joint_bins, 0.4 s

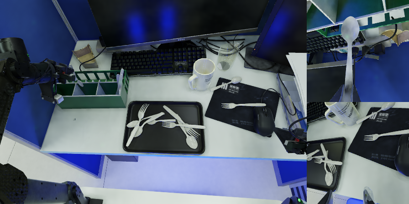R joints -32 40 42 -60 -49 -15, 208 -278 203, 67 45 -59, 16 -86 -48, 30. L joints 20 83 76 -43 27 -151, 396 359 225, 65 -24 -72, 33 95 -1, 8. Camera -2 3 723, 49 11 -87, 7 -99 -9

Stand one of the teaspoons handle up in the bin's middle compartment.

128 128 128 128 128 128 87 128 129 94 165 127 128 0
